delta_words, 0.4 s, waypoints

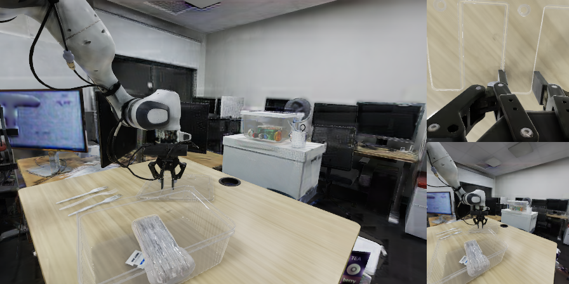R -155 338 718, 0 100 0, -100 0 -5, 34. Camera 353, 1 22 98, 100 -5 0

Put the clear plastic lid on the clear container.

R right 1 up 127 near 29 ccw 3 close 34
